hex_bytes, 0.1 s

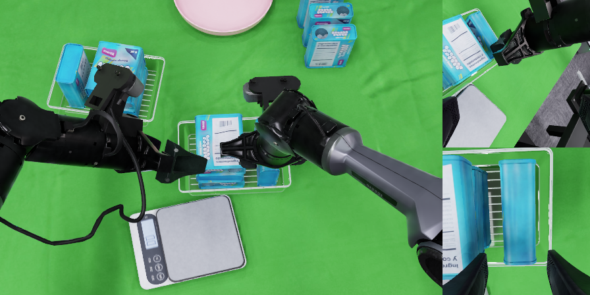R 79 834 334, -2 98 19, 100 1 6, 48. L -63 692 282, 74 65 16, 63 -59 -50, 98. Camera 948, 0 92 39, 100 0 0

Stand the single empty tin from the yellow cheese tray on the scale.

7FD80B844800800800874800800800800800800023
